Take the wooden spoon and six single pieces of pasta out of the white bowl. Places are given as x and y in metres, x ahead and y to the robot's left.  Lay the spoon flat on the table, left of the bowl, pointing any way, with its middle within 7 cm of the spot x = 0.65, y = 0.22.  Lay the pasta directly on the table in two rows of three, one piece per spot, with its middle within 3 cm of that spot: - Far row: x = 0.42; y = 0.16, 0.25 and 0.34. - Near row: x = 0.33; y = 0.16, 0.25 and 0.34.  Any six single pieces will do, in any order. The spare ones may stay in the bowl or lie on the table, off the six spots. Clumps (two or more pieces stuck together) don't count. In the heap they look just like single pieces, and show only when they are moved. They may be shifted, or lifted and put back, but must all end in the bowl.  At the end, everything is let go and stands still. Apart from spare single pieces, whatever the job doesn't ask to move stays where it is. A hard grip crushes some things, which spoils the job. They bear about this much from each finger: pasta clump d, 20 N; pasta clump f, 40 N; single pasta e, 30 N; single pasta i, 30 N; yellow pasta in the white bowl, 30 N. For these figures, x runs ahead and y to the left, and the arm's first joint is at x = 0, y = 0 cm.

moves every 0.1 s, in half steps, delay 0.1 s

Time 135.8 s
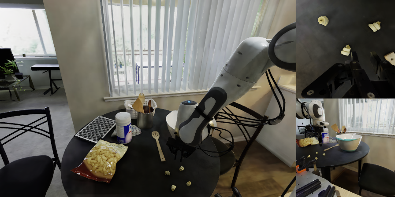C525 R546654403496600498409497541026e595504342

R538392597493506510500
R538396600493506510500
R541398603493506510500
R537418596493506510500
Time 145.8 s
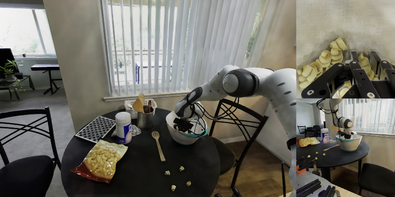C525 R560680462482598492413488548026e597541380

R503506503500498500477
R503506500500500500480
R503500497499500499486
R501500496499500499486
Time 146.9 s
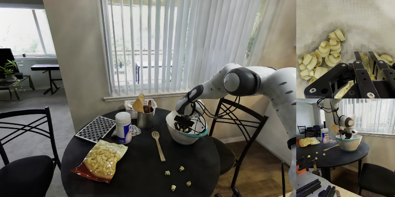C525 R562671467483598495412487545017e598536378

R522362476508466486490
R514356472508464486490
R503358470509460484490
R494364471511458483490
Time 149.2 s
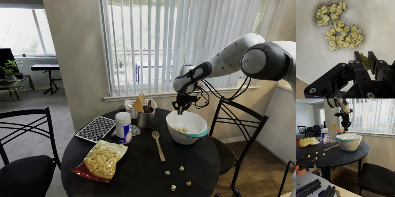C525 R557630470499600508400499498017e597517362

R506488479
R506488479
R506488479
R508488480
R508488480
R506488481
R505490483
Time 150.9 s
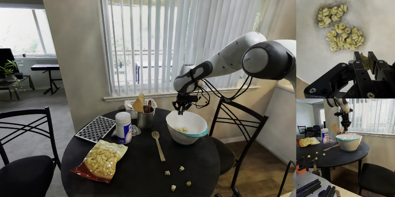C525 R558630468500600508400500498017e597516361

R504496493
R503498494
R501498496
R501498496
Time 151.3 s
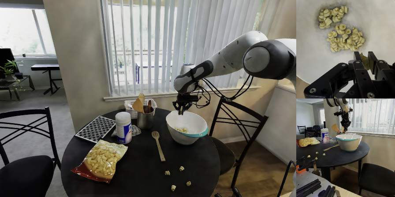C525 R558629468500600508400500498017e597515360

R501498496
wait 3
R490502472
R478504447
R467506424497500500490
R461506412
R459504411
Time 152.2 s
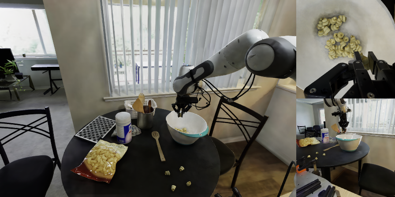C525 R554630458501600505400501496017e597512357

R472502436
R472502436
R470504432504502504490
R463506422
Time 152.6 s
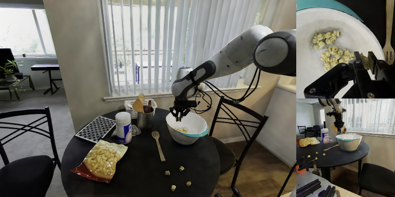C525 R550631447501600504400501496017e596508351

R469504436
R466510436503502503490
R463514434
R457520428
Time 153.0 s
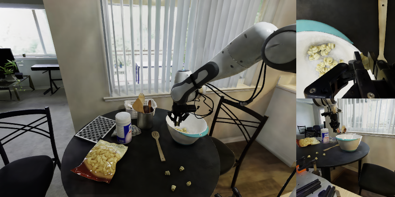C525 R545633436501600503400501495017e596506347

R464518445
R460524447503502503490
R457532449
R452542445
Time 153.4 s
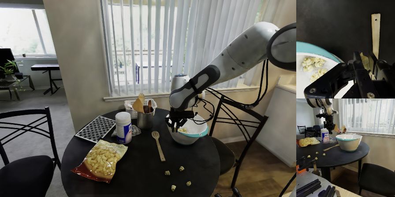C525 R540637426501600502400501494017e595505344

R457536458
R454542458
R452548458503502503490
R444556454
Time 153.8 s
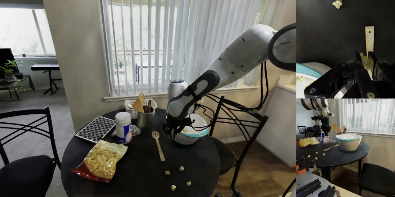C525 R534643416502600502400502493017e592505343

R450550465
R449552464502502504490
R447554463
R443560456
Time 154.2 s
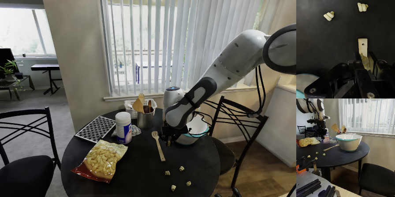C525 R529650408502600502400502492017e588507344

R449550464502504504490
R446552461
R445554460500502506490
R440560453
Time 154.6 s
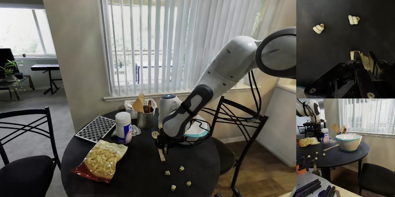C525 R524656402502600502400502491017e585509345

R449552464
R447554460
R444556457
R438560452500504506490
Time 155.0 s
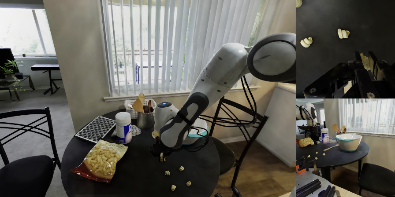C525 R518663394502600501400502490017e580512345

R447552463
R449552470
R451550477500504503490
R451548479
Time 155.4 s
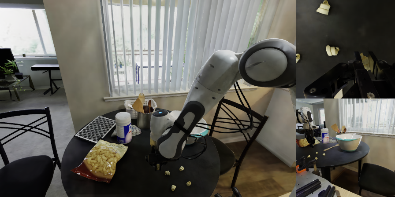C525 R514669386502600500401502490017e575515346

R456540489
R459540498502504504490
R466540504503504506490
R468540508503504506490
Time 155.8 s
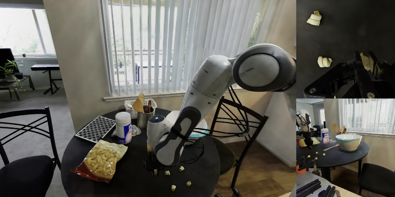C525 R511673382502600499401502489017e571518346

R472534510502504504490
R472532510502504504490
R472530513502504504490
R474530511503506506490
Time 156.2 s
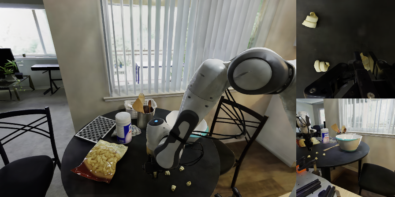C525 R510677382502600499401502489017e570520347

R474532511503506506490
R475532510503504506490
R475526510502504504490
R474520511502504504490
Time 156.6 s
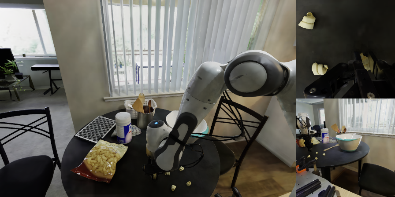C525 R510679381502600499401502489017e568522348

R475516512502506504490
R475512512502506504490
R476512511502504504490
R476512511503504503490
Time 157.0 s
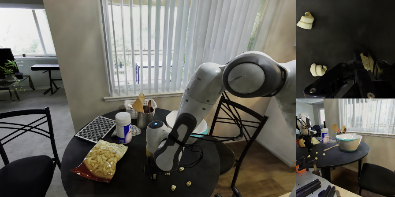C525 R510679382502600499401502489017e568522348

R478512509503504503490
R478514509502504504490
R478514509502506504490
R479514511502506504490
R479514511502506504490
R479512511502506504490
R478512509502506504490
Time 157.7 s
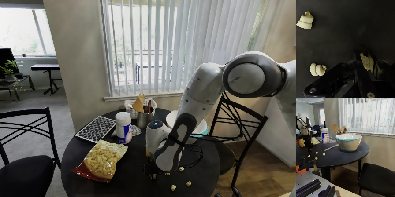C525 R509680382501600500401501489017e568523348

R481512509
R483510506
R483510506
R485508505
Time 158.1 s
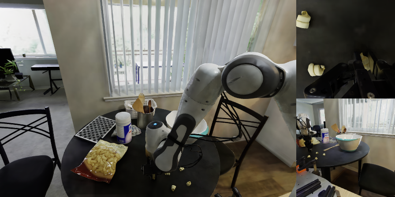C525 R509680382501600500401501490017e567523348

R485508505
R485508505
R485508505
R485508505
R487508505
R492506503
R494504503
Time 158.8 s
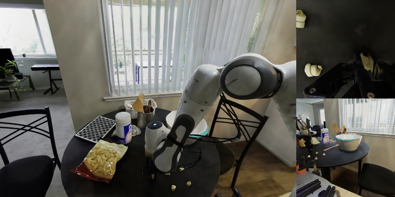C525 R507681383500600500400500491017e567524348

hold
hold
hold
R501498499500500500514
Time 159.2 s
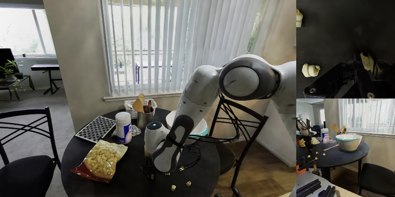C525 R507681383500600500400500491017e566525349

R501498499500500500512
R504474501500500500512
R507448504
R522420523
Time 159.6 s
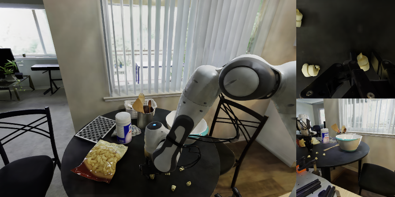C525 R506680384499600501400500491030e568523349

R540400539499498501500
R569390561
R588390573496494502500
R600392578493492502500
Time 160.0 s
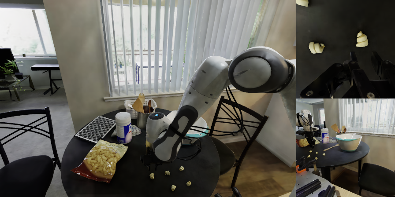C525 R512666397497600503400498492030e576517349

R599396575492492503500
R598398571492492503500
R592400568492492503500
R589402566493492505500
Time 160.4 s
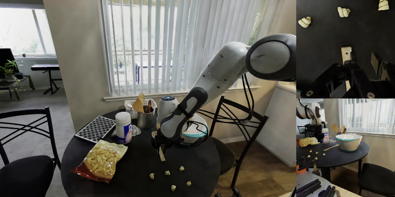C525 R523655411496600502401496491030e586511349

R583402566492492506500
R579404570492492506500
R577404576492490506500
R567424572492490506500
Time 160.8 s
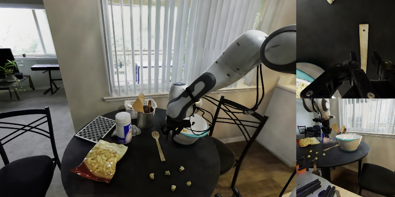C525 R538640427494600502401494489030e595506348

R558442567492492506500
R551458560492492506500
R533474538492492506500
R529486543492492506494
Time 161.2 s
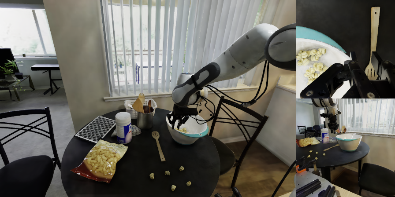C525 R545634437493600501401493488030e599506349

R531494552492492506494
R537500566492494506500
R529502551492494506500
R529502557493494507500
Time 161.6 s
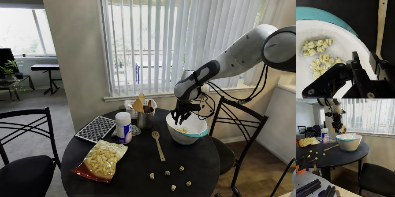C525 R551633446492600501401492487024e600508352

R529502560492492509500
R534498569492492509500
R526498554493494507500
R524512557493494507500
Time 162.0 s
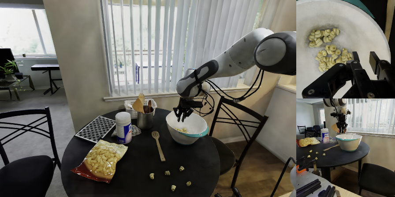C525 R557634456490600500401491486024e601512359

R522524559492492509500
R524534566492492509500
R515556552492492509500
R504576537493494507500
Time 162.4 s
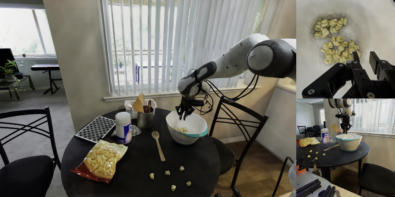C525 R562640465489599499402489485024e601518365

R491590522493494507500
R485566513496494507500
R482562511499496507500
R479554508499496507500
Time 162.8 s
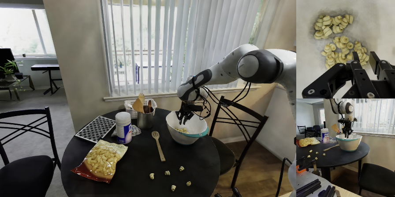C525 R562651466489599497402489485024e601524371

R479550505499496507500
R479548502499496507500
R483538504500496506500
R483530504500496506500
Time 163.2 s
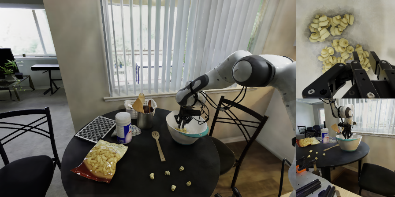C525 R561659466489599497402489485024e599528374

R486524503500496506500
R487518505500496506500
R489516503500496506500
R489516503500496506500
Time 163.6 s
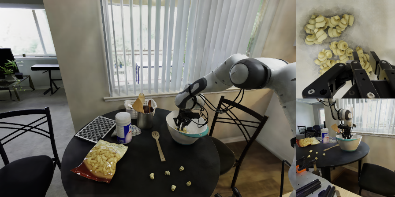C525 R560663466489599497402489485024e599531375

R489516503500496506500
R489516503500496506500
R492510503500496506500
R492504503500496506500
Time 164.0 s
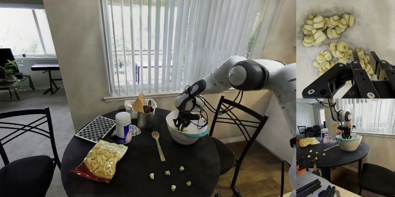C525 R559665466489599497402489485024e598532376

R492500503500496506500
R492496503500496506500
R492496503500496506500
R493498502
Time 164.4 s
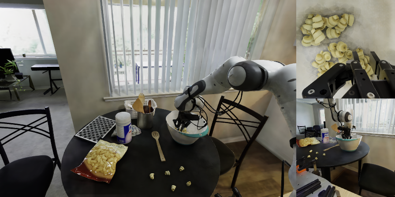C525 R559665466489599497402488484024e598533376

R494498500
R494500500
R494498500
R494500500
R494498500
R494498500
R494498500
R494498500
R494498500
hold
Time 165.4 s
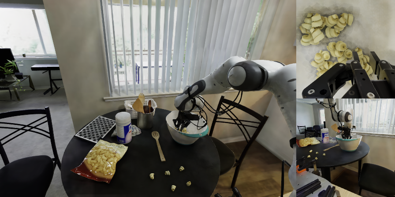C525 R558665466488599497402487484024e598533376

hold
hold
hold
hold
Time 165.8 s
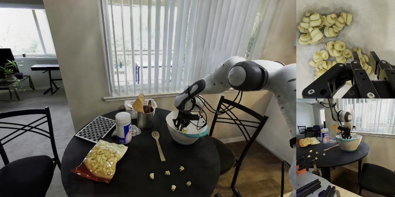C525 R558665466487599497402486483024e598533376

R503518494500496500500
R501536490501490501500
R501548487501488501500
R499554486501490501500
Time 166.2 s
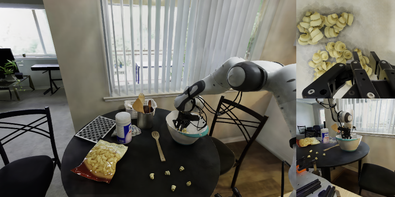C525 R558669466487599497403486479024e598534377

R497552486500494500500
R495546490
R494540495
R493536499
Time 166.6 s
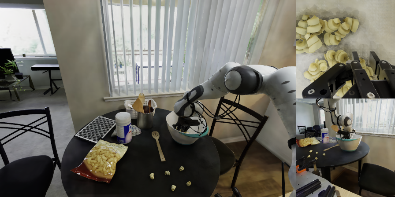C525 R558677464487599496404486477024e597539379

R493526502
R494516503
R494508503
R494502503
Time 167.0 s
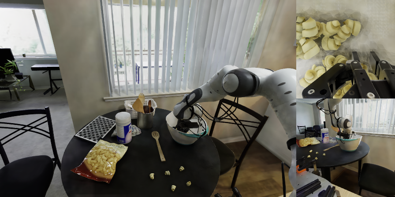C525 R558680464487599496404486477024e597541380

R496498502
R496500507
R495500512
R494502516
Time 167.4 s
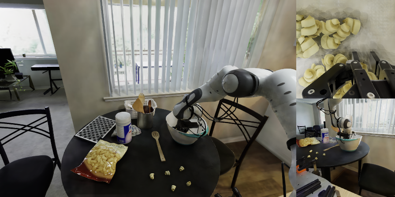C525 R557680465487599497404486477024e597541381

R494502516
R495502517
R495502517
R498502511
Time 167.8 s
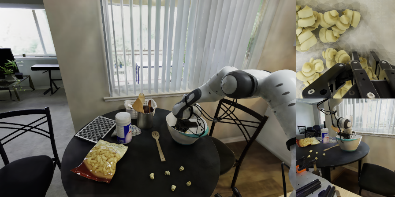C525 R556680468486599498404486477024e596543381

R500500506
hold
hold
R503500497
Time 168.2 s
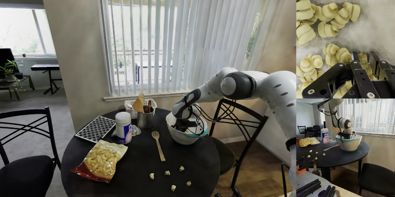C525 R556680469486599498404486477024e596544382

R503500494
R503500497
R504500496
R504500496
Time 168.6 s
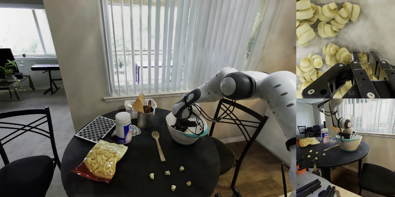C525 R556680469486599497404486477024e596544382

R504500496
R504500496
R504500496
R503500497
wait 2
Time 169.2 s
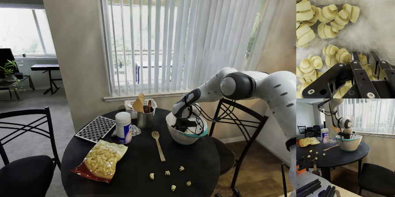C525 R556680468486599496404486477024e596544382

hold
R503500500500500500480
R503500500500500500480
R503500500500500500483
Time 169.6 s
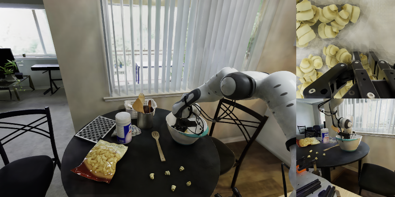C525 R556680468486599496404486477016e596544382

R503500500500500500488
R503500500500500500488
R503500500500500500488
R506480497
R508462497
R511442494
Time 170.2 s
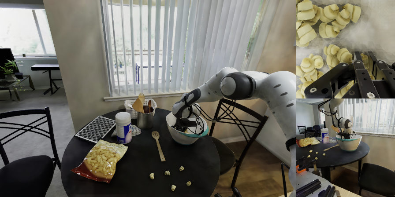C525 R556680469487599497404486476016e596543381

R511424491
R514406488501500499490
R516396482504500496490
R517378478505500491490
